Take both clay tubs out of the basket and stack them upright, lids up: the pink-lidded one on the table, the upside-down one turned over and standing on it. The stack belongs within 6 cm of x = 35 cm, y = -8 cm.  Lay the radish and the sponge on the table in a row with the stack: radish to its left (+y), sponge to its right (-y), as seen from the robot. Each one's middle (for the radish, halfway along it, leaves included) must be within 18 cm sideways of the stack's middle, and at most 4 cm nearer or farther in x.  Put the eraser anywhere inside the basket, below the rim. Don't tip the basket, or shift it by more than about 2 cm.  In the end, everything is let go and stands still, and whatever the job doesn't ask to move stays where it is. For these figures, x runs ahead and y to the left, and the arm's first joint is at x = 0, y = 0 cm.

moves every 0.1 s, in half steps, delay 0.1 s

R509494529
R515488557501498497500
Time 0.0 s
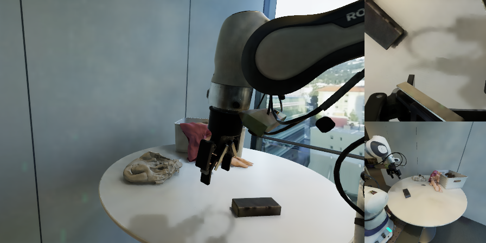C508 R525548360492599512436504423088e633470292

R523482584503496497500
R521484578
R521482583503496497500
R521480589502494495500
R522478600504494494500
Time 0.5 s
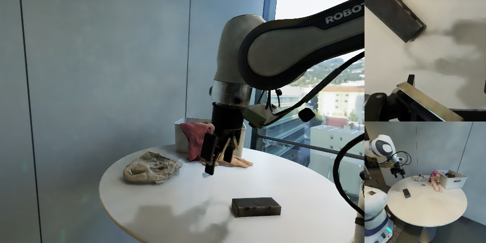C508 R529546371493599513437506422088e631468294

R518482582503496497500
R517482585503496497500
R519482588503494497500
R524478599505494496500
R519482584503496497500
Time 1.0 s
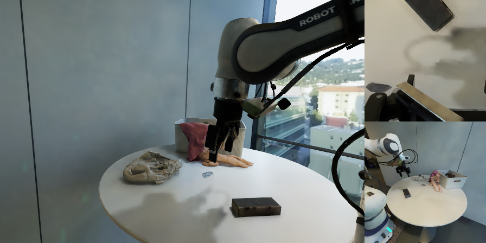C508 R533543386495599515439509421088e625464297

R520482586502496495500
R520482590504494494500
R525480601504494494500
R519484584505496496500
R521482587503496497500
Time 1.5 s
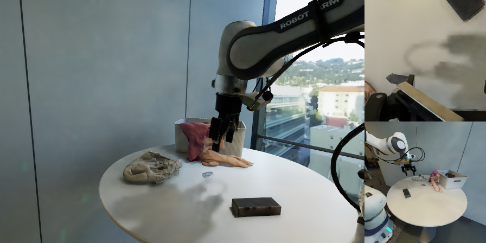C508 R537539400497599516441511420088e620461302

R522482591505494496500
R527478602505494496500
R522484585505496496500
R522484587504496494500
R522484591504494494500
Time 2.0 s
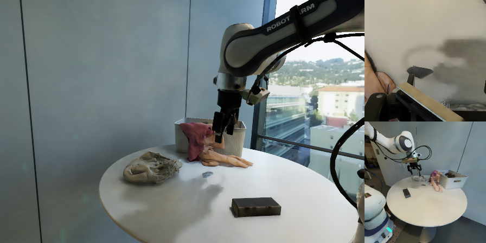C508 R540537413499599517442513419088e615458308

R525480601504494494500
R522484585503494497500
R523484588505496496500
R523482593505494496500
R527480602506494493500
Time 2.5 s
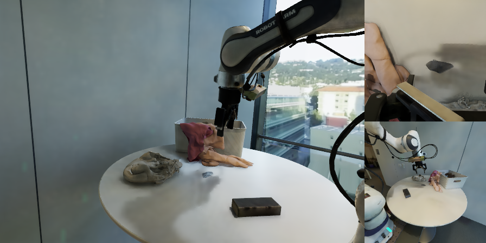C508 R544534427500598518445515418088e610456315

R522484587504496494500
R524484590504496494500
R523484593504494494500
R527482602504494494500
R524486586504494494500
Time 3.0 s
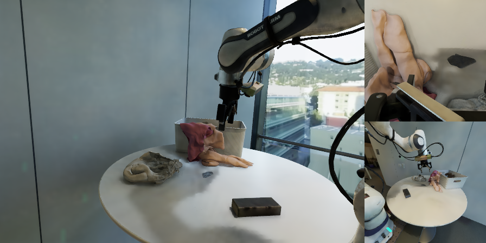C508 R548531441502598520447518417088e605455323

R524486590504496494500
R526486594504494494500
R527482602506494493500
R524486586504496494500
R523486588504496494500
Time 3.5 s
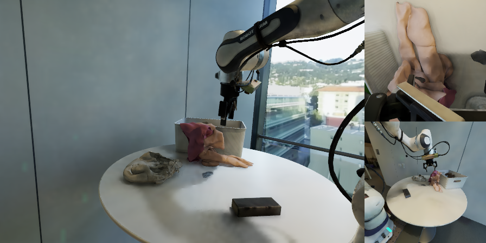C508 R552528455503598522449520416088e600455332

R523488593504494494500
R526486603504494494500
R522488585505496496500
R521490589505496496500
R520492592503496497500
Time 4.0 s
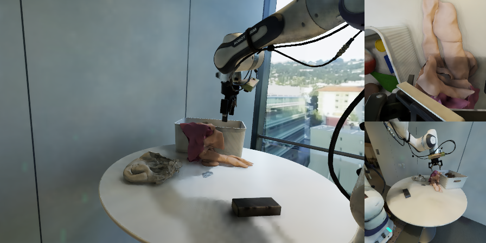C508 R556527469506597524451524416088e595456341

R521490603505494496500
R517494585
R516496587503496497500
R514498593503496497500
R517496603505494496500
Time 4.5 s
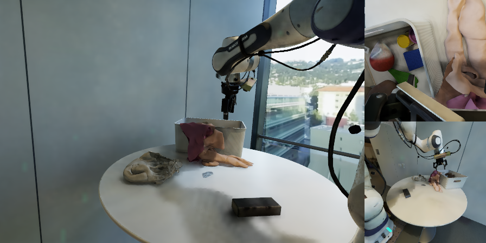C508 R560525484509596527454528416088e590459351

R515498585
R517504589504496498500
R519506593505496497500
R519506599505496497500
R515506585505496497500
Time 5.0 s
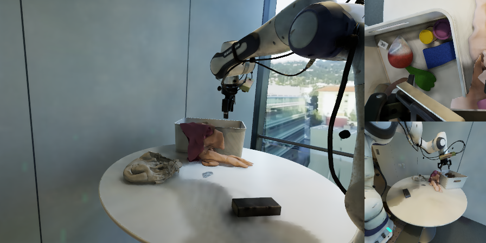C508 R563526498511595530456531416088e586464361

R515510579505496497500
R510512570505496497500
R510510564505496497500
R510508555506496499500
R509506549504496500500
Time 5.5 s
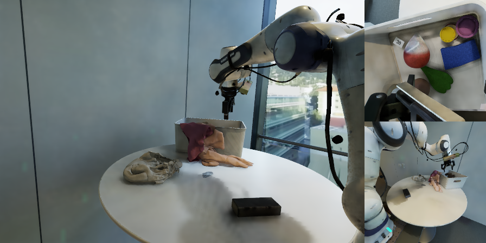C508 R565528509513594532458534416088e584469369

R508506541504496500500
R508504536
R507504534
R506504532504496500500
R506504532
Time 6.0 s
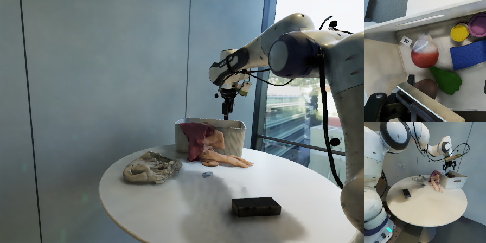C508 R567529513514593533459536416088e583471373

R505504526
R503502521
R503500516
R501498513
R502498510
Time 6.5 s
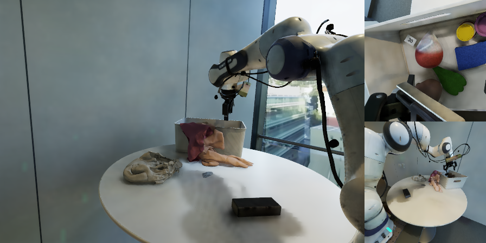C508 R567530515514593534460537416088e582473375

R502498510
R502500510
R503500507
R500502504
hold
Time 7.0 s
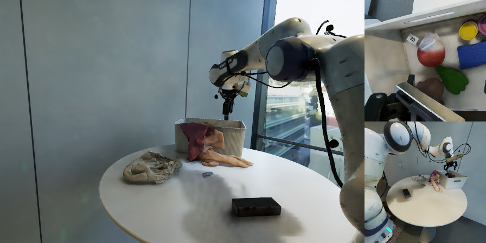C508 R568530517513593535460537416088e582473375

hold
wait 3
R501526513498502501500
R505552526498504501500
R508566536498506501500
R510580546497508499500
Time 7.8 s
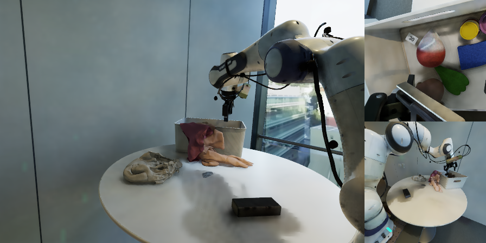C508 R568535518513593534459536416088e582476378

R512580550498508501500
R509574549498508501500
R506550537501508502500
R504540531501508502500
R501530526501508502500
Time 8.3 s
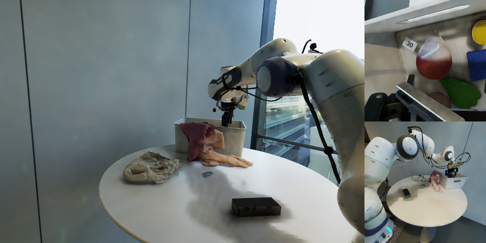C508 R570548525514594532458535416088e580483385

R500528524501508502500
R501526522501508502500
R502524519499506503500
R501522517499506503500
R502520514499506503500
